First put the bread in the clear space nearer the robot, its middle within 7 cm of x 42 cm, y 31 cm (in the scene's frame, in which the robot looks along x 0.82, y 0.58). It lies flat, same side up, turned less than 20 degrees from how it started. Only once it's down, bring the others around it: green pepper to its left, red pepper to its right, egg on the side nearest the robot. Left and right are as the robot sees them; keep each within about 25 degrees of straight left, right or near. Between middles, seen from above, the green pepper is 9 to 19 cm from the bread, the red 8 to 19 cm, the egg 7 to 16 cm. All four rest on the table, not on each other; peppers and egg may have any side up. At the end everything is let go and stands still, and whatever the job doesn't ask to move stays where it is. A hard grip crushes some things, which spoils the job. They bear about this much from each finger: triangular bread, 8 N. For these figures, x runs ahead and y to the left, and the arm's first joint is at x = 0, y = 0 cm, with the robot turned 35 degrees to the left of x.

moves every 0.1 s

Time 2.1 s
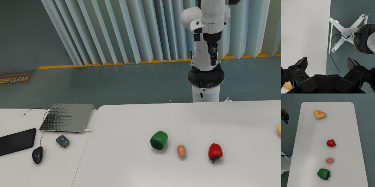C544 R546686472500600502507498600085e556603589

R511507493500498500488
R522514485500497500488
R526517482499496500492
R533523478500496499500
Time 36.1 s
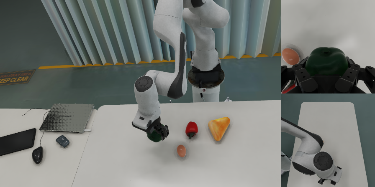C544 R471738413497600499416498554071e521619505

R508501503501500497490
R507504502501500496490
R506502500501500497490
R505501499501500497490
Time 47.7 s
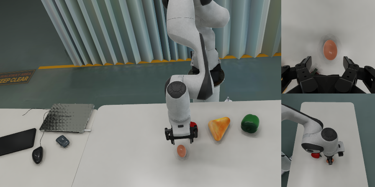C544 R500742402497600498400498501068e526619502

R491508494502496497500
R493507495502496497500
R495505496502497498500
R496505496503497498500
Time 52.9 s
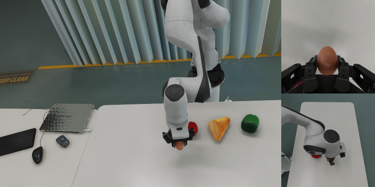C544 R496743400496600499400496493039e525621501

R506500502501501495490
R504499500501501496490
R502499499
hold
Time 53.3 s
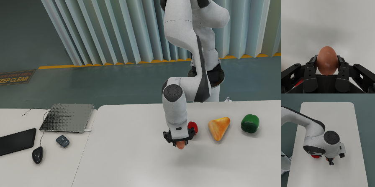C544 R498743401499600500400499495039e524621501

R500499497
R499499497
R499499497
R499500497
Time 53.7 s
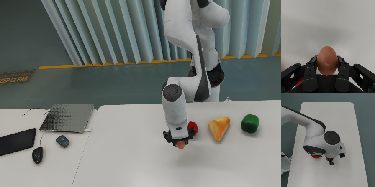C544 R498743401500600501400500494039e524621501

R499501498
R499502498
R500502499
R500502499
R509496508
R518489518
R520487521
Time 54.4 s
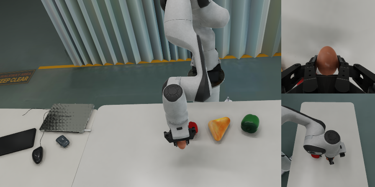C544 R500742401501600501400501494039e525621502

R526485532
R530485539
R533486545
R535488548498502502490
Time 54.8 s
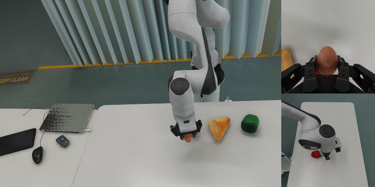C544 R508740409502600503400502492039e528615506

R535491549497503503490
R535492550497503503490
R535493550497503503490
R535494550497503503490
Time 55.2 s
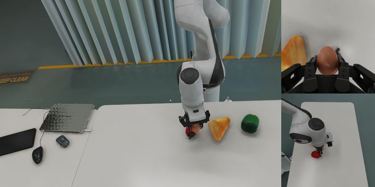C544 R519739419502600503400502491039e534609513

R534494549497504503490
R534494549497504503490
R534494548497504503490
R534494547497504503490
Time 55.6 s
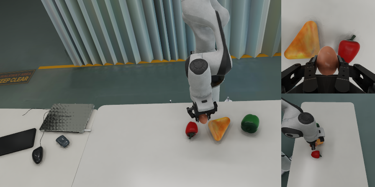C544 R529739431503600503400503491039e540603520

R534495547497504503490
R533496547497504503490
R532496546497503504490
R530504544496503504490
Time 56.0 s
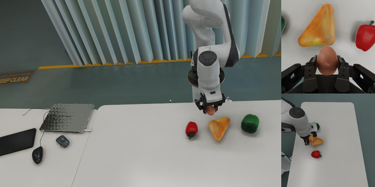C544 R539740441503600503400503491039e546600526

R528512542496504504490
R519511533496504503490
R514521527497504503490
R510527520497504503490
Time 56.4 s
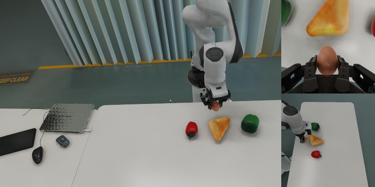C544 R546744450502600503400502492039e549599529

R508530516497503503490
R507534512497502502490
R505533508497502501490
R503530505497502501490
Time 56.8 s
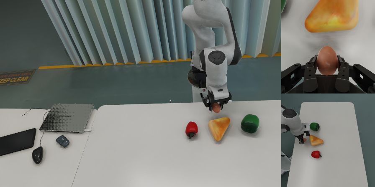C544 R547752452501600502400501492039e546601524

R502522504498502501490
R502518503498502501490
R502515501498502501490
R502513499497502501490
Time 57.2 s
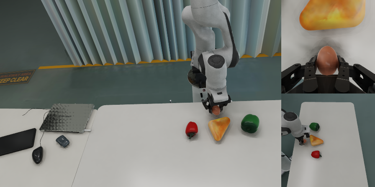C544 R547757454501600503400501493039e544603519

R502513499497502501490
R502512499497502501490
R502506500497502501490
R502500500497502501490
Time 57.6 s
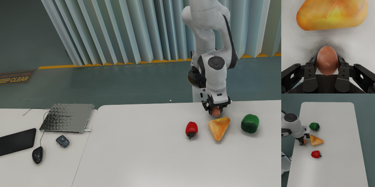C544 R547760454500600502400500493039e543604517

R502500500498502501540
R502500500498502501540
R502500501498502501540
R502500501498502501537
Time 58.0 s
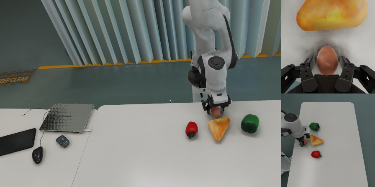C544 R547759453500600502400500493061e543604517

R502500501498502501529
R502500501498501501520
R502500502498501500511
R501500503
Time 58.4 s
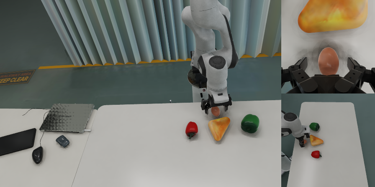C544 R548759453500600500400500494085e543604517

R500500504
R499500503
R499499502
hold
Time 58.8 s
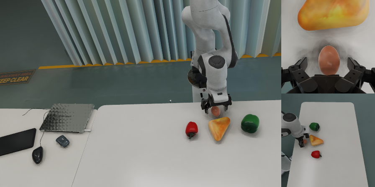C544 R548760454500600500400500495085e543604517

hold
R499498500
R499498500
R499498500
R499498500
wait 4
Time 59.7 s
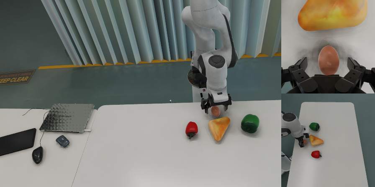C544 R548759454500600500400500495085e544604518

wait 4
R501489500
R501479500
R500458501
R498442503
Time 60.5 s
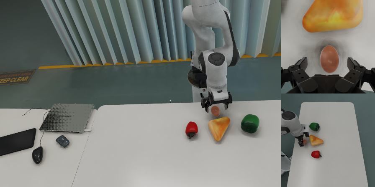C544 R548754453501600499400501496085e546602523

R498429508
R499422513
R500421520
R502422524
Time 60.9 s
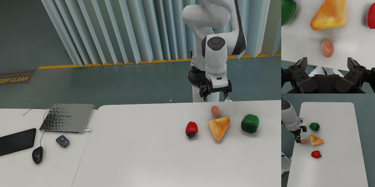C544 R547733455500600501400500496085e558596543

R505444520
R507466514
R508486509
R508497506501498497500
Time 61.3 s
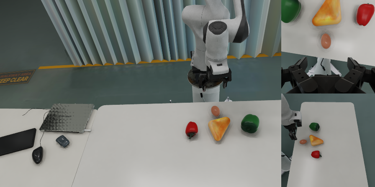C544 R546722458497600499400497496085e566596557

R508501503501498497500
R507500500501498497500
R505499498
R504499498
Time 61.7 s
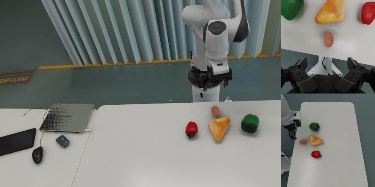C544 R548722459499600500400499494085e566596558

R502499497
R501499497
R500499497
R500499497
R500500498
hold
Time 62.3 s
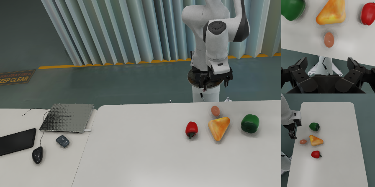C544 R548722459500600500400500494085e565596558

hold
hold
hold
hold
hold
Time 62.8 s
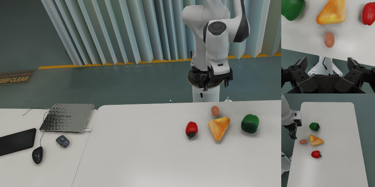C544 R548722459500600500400500494085e565596557

hold
hold
hold
hold
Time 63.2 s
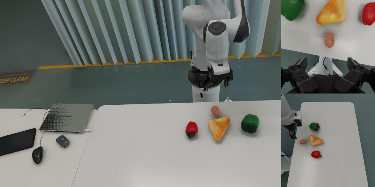C544 R548722459500600500400500494085e565596557

hold
hold
hold
hold
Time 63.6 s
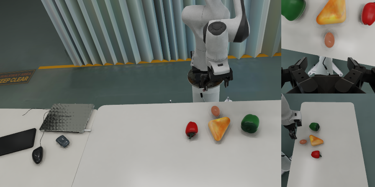C544 R548722459500600500400500494085e565596557

hold
hold
hold
hold
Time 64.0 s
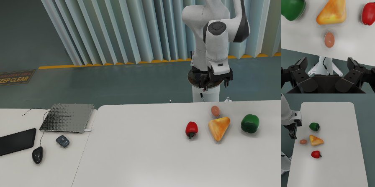C544 R548722459500600500400500494085e565596557

done
